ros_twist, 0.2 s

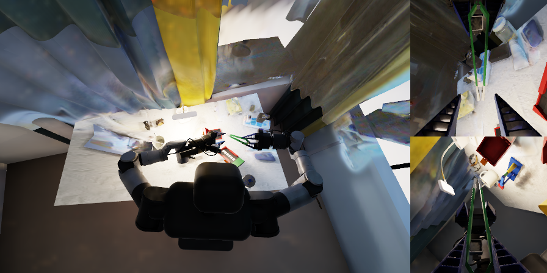R 362 -204 238, 13 96 -25, -70 -8 -71, 32. L 382 -95 213, 37 -88 -30, -71 -6 -70, 49. Camera 42 21 1297, 30 0 -95, 3 -100 1

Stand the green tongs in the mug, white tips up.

right_twist: {linear: {x: 0.013, y: 0.013, z: 0.001}, angular: {x: 0.00, y: 0.00, z: 0.00}}
right_gripper: {position: 0.000}
left_twist: {linear: {x: 0.000, y: 0.000, z: 0.000}, angular: {x: 0.00, y: 0.00, z: 0.00}}
left_gripper: {position: 0.050}
